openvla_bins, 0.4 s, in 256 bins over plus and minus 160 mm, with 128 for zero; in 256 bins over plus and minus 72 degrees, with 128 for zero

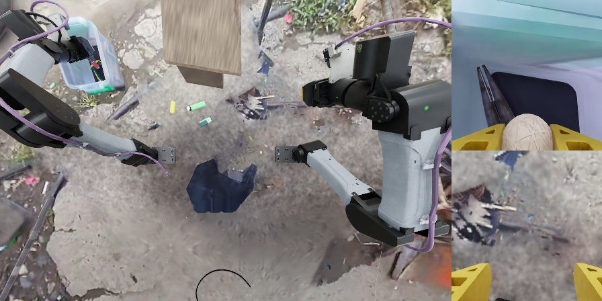R 256 -175 473, -10 -44 89, 97 -25 -2, 52. L -536 -387 643, -12 -58 80, 96 -26 -4, 24. Camera 725, 0 4 -100

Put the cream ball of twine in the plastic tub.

128 128 128 128 128 128 145 128 128 137 128 128 128 100
